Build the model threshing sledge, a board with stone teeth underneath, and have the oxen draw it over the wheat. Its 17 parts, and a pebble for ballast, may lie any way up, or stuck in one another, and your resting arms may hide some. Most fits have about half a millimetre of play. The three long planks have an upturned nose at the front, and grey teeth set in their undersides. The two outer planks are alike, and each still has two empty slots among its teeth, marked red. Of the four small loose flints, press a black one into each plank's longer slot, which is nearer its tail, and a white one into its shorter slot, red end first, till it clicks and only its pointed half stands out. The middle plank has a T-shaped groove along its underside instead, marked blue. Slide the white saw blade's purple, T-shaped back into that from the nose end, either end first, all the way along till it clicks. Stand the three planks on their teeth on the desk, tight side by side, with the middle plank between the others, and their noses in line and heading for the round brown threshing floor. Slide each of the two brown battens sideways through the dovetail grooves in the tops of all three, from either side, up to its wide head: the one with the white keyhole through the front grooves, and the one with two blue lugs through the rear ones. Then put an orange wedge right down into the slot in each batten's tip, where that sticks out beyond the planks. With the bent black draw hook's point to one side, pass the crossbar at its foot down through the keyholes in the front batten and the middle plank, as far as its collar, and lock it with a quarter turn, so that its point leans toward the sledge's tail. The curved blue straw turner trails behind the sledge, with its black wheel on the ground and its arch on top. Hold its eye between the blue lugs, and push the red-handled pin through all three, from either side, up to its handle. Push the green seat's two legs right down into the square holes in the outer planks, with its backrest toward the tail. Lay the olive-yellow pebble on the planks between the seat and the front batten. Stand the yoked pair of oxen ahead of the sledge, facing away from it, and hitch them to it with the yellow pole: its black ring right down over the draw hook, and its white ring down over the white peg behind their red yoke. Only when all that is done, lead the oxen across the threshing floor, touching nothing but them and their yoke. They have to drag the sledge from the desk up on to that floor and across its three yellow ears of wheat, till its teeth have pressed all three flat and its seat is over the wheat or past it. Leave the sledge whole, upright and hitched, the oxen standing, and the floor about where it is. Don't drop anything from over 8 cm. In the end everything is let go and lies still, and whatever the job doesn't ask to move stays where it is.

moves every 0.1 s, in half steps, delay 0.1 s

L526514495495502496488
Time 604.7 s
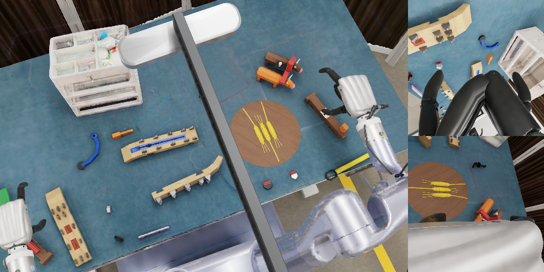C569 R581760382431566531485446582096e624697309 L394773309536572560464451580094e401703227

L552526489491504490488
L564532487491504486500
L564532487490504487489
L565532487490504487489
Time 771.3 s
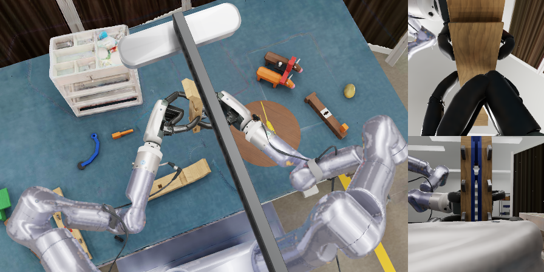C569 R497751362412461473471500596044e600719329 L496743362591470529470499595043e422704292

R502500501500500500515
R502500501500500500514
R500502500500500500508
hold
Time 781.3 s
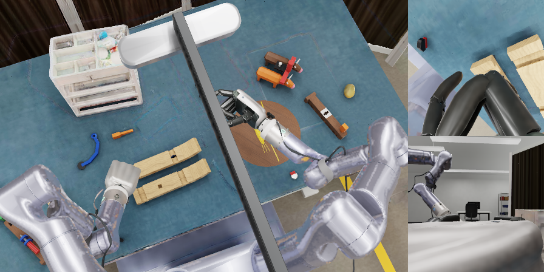C569 R507756366412461473471499596052e603717328 L448796320519595473527521594036e424687295

L457512442509526499500
L467514444516516502500
L482516448515510500500e452554442
L490512466509506499500e470536458
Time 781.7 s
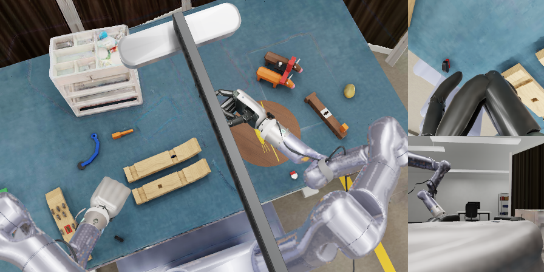C569 R507756366412461473471499596052e603717328 L441798310514597479541513590036e412692284

L491508473511502500500
L493508475514502501500
L497510471510502502500
L498508478508502501500
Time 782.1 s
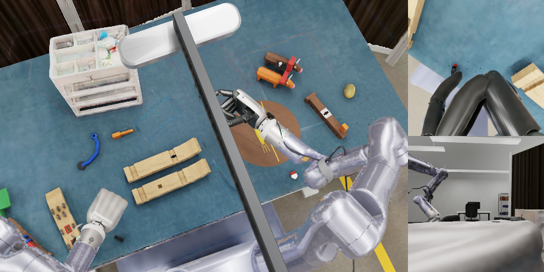C569 R507756366412461473471499596052e603717328 L440799305513598488543505590036e407700276

L499506482506500500500
L497506481506500500500
L499506482506500500500
L499506482506502500500
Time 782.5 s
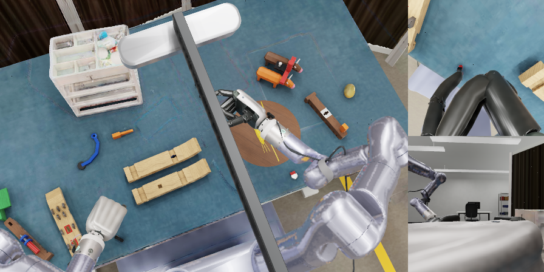C569 R507756366412461473471499596052e603717328 L439800302512599493544501590036e406704272

L499504487
L499502493
hold
hold
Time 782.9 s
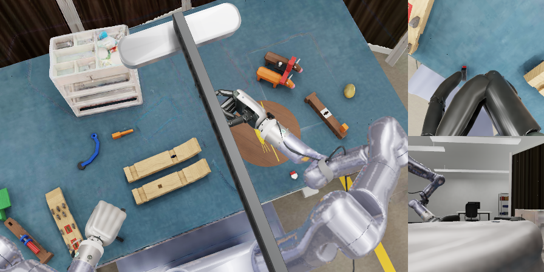C569 R507756366412461473471499596052e603717328 L439801301512599494544500590036e406707269

hold
L512510477502498501500
L518518460502496501500
L522520455
L515522474
L509526488
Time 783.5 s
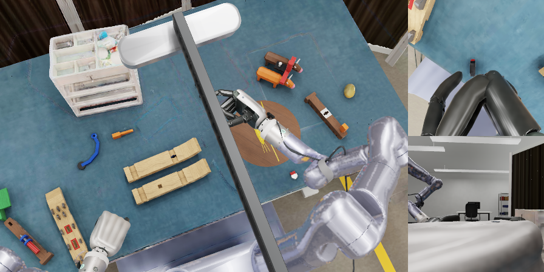C569 R507756366412461473471499596052e603717328 L442804294512599495543499590036e406713265

L507524494
L504516495500498500500
L503514497
L503514499
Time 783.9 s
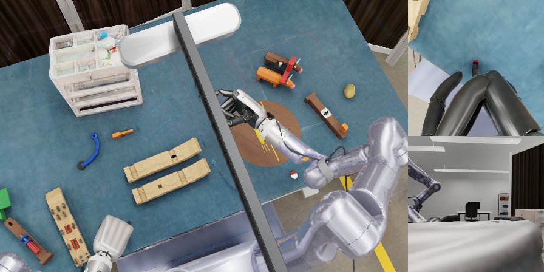C569 R507756366412461473471499596052e603717328 L443808293512599495542499591036e407717263

L503514499
L501508498
hold
L500504500498500499479
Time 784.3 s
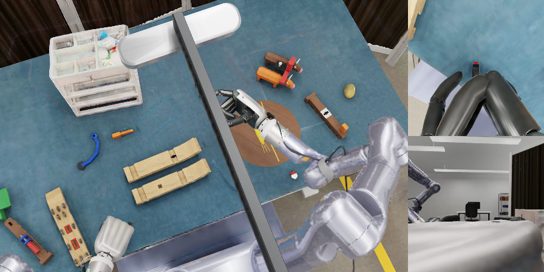C569 R507756366412461473471499596052e603717328 L443810293512599495542499591036e408718263

L500506500500500500479
L500506500500500500488
L503506499500500500495
L502504501500500500493
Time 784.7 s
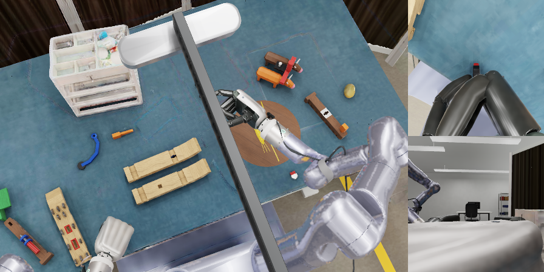C569 R507756366412461473471499596052e603717328 L443811293512599495542499591007e408719263

L502502501
L501500498
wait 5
L499472502
L497442503
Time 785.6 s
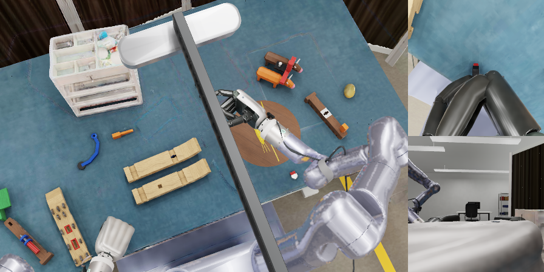C569 R507756366412461473471499596052e603717328 L444809292512599494542500591007e407716264

L477450532502516501497
L459474553502530501497
L463488543502524505497
L465494544502524505497
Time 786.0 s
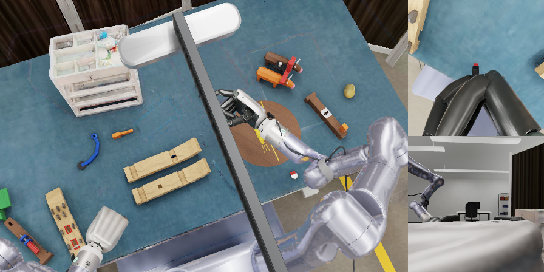C569 R507756366412461473471499596052e603717328 L438802299511599493554499584007e406706271

L465500550499532502497
L464496546502526505497
L467496545503526503497
L466500547502530501497
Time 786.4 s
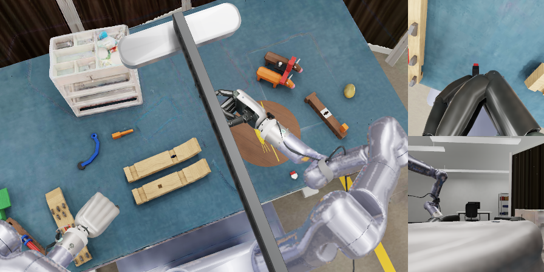C569 R507756366412461473471499596052e603717328 L433802307512599490568500573007e408701277

L470498544505524504497
L480504533501522503497
L484508530500520500497
L483506532502518501497
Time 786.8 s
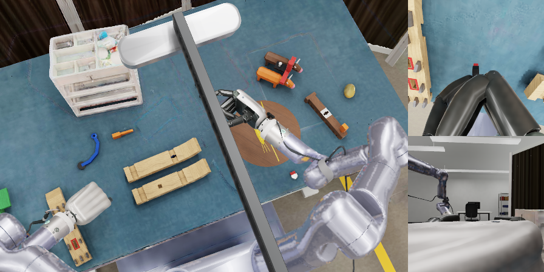C569 R507756366412461473471500596052e603717328 L426803315508599489578500562007e410701279

L488506523502516501497
L494504510502510501497
L502510501
L503514497
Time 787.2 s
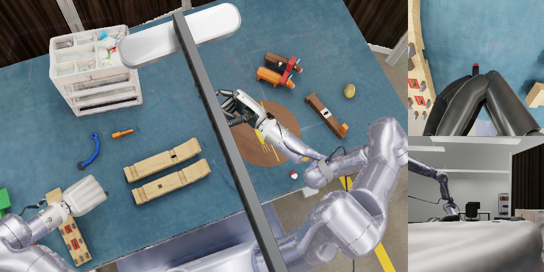C569 R507756366412461473471500596052e603717328 L424804318507599490583500556007e411705279

L503516499
L502516501
L504516501
L504514501
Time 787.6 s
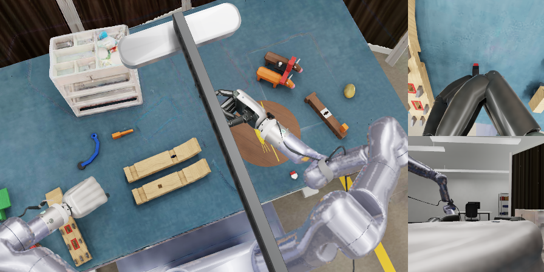C569 R507756366412461473471500596052e603717328 L424807318507599489583500556007e411708278

L502510501
L502504501
hold
hold
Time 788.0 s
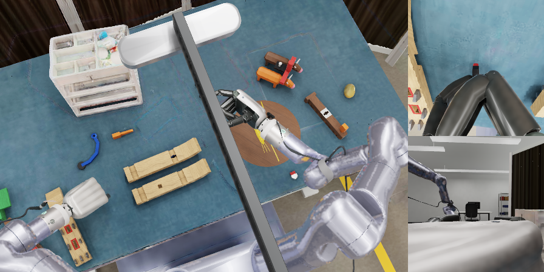C569 R507756366412461473471500596052e603717328 L424808318507599489583500556007e411710278

hold
L504508501
L504518501
L503516499500500500514
L501508498
L500500500500500500510
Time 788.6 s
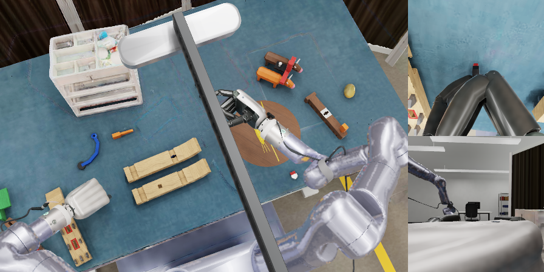C569 R507756366412461473471500596052e603717328 L425811318507599489583500556012e412712277

L499496502500500500505
L499496502500500500512
L499494502500500500511
L500496500500500500507
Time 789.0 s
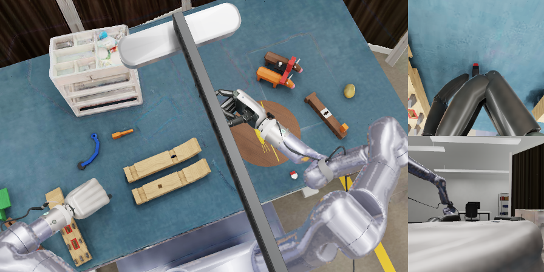C569 R507756366412461473471500596052e603717328 L425810318508599489583500556020e412711277

hold
L499488504
L497476503
L496470505
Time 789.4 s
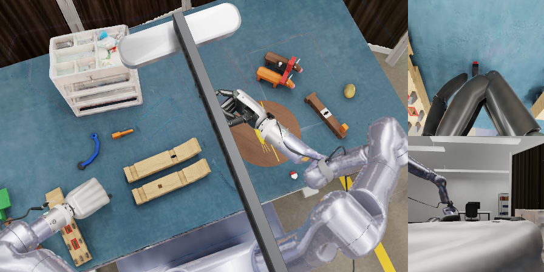C569 R507756366412461473471500596052e603717328 L425808319508599489583500556021e411709278

L496470505
L497482503
L497494501
hold
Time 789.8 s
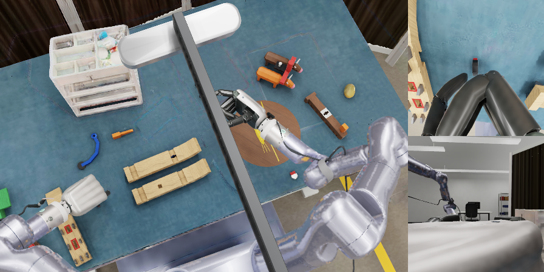C569 R507756366412461473471500596052e603717328 L424804319508599490583500556021e411705279

hold
L499500497500486496505
L497498497499470493505
L495498496497464490507
L494498498498464488506
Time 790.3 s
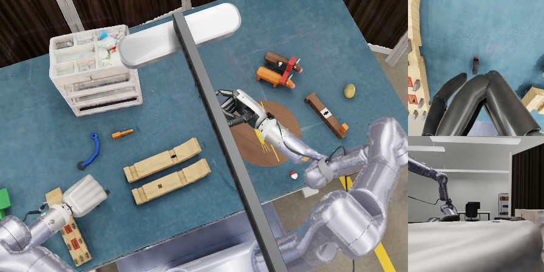C569 R507756366412461473471500596052e603717328 L424804319514599490572497569025e410704278

L494498498497464490507
L495498496497464490506
L494498498497464490507
L495498496497462490505
